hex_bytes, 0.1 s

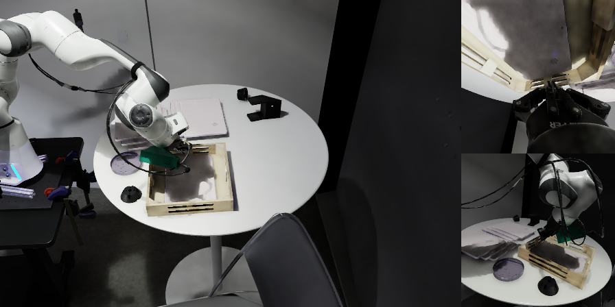R -179 928 1113, 21 82 53, -94 2 35, 7. Camera 1006, 0 65 76, 100 0 0

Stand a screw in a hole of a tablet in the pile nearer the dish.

8428987D37E98787C3EBC
